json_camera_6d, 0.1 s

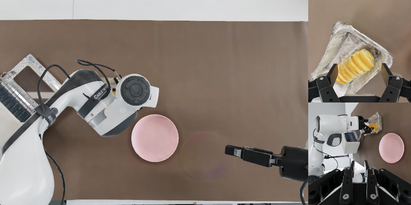R 201 126 520, -89 -11 44, 43 14 89, 26. L -110 -32 781, -20 -1 98, 55 83 12, 78. Camera 874, 0 -11 -99
{"right": {"position": [0.201, 0.126, 0.520], "rotation": [0.161, -0.984, 0.073, 0.426, 0.136, 0.894], "gripper": 0.026}, "left": {"position": [-0.110, -0.032, 0.781], "rotation": [0.813, -0.559, 0.163, 0.546, 0.829, 0.122], "gripper": 0.078}}

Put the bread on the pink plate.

{"right": {"position": [0.199, 0.124, 0.469], "rotation": [0.188, -0.977, 0.102, 0.328, 0.160, 0.931], "gripper": 0.026}, "left": {"position": [-0.120, -0.032, 0.777], "rotation": [0.900, -0.414, 0.137, 0.410, 0.910, 0.055], "gripper": 0.078}}
